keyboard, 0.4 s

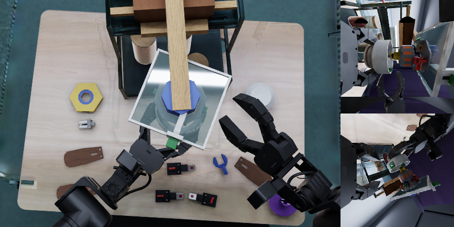R 135 948 207, -65 16 75, 28 -86 42, 79. L 34 987 212, 61 0 79, 79 0 -61, 82. Camera 1206, 0 98 20, 100 0 0

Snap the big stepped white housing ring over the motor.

L> a1 r22 x15
